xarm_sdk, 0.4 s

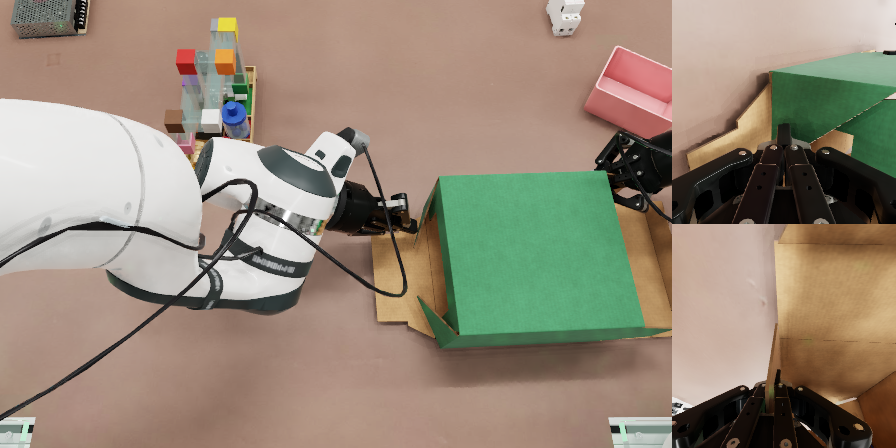R 408 -403 76, 4 64 -77, -100 -4 -8, 4. L 350 -131 58, 4 -78 -62, -1 -62 78, 0. Camera 20 -6 834, 40 -1 -92, -1 -100 1
right.set_servo_cartesian([407.9, -403.0, 76.2, -173.8, 39.5, -83.7])
right.set_gripper_position(38)
left.set_servo_cartesian([349.9, -130.6, 58.0, 128.5, -2.2, 1.5])
left.set_gripper_position(3)

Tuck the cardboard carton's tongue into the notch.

right.set_servo_cartesian([408.2, -403.6, 76.2, -173.8, 39.5, -83.8])
right.set_gripper_position(3)
left.set_servo_cartesian([349.4, -156.4, 47.4, 128.9, -2.4, 1.7])
